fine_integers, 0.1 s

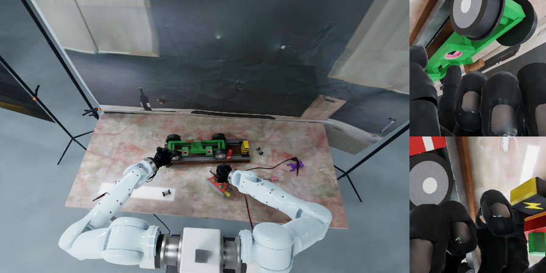R 411 -100 68, 10 -9 -99, -66 -75 0, 27, tips -31 -122 202, -6 -159 189, -6 -127 125, 12 -123 117, 18 -112 91. L 451 180 190, 16 -45 -88, 92 -27 30, 29, tips -10 128 210, 7 154 199, 4 121 123, 13 120 110, 29 119 94. Camera -91 -23 1274, 54 3 -84, 5 -100 0
41076,-9984,6819,28928,-10880,1890,2717,-3093,-12182,20171,-612,-15898,18911,-647,-12705,12458,1229,-12301,11672,1831,-11209,9125,45060,18028,18963,21713,15266,-1904,2906,-1022,12768,21047,725,15409,19935,421,12075,12330,1263,11984,10996,2861,11862,9437

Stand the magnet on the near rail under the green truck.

39467,-8476,8511,28119,-10448,4481,0,-3094,-12184,20171,-616,-15903,18915,-655,-12710,12449,1231,-12301,11675,1830,-11209,9123,45039,17913,18956,21708,15204,-1952,3058,-950,12797,21029,756,15345,19892,421,12075,12330,1262,11984,10994,2842,11873,9416
